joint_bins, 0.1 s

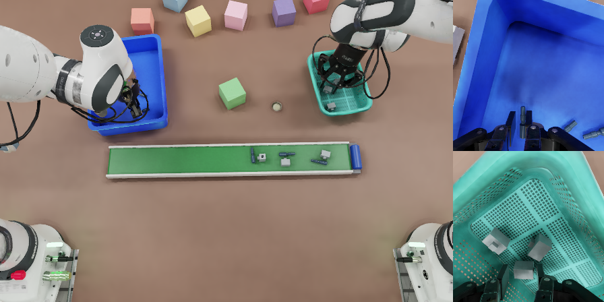R joints 23 30 -5 -117 29 133 21, 486 -296 25, -27 24 -93, -43 -90 -10, 35. L joints -57 18 23 -141 -17 157 -134, 410 287 35, 0 0 -100, 90 43 0, 14. Camera -86 0 1038, 34 2 -94, 0 -100 -2

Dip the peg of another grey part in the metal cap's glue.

128 128 128 128 128 128 128 0 129 128 127 128 127 128 128 41
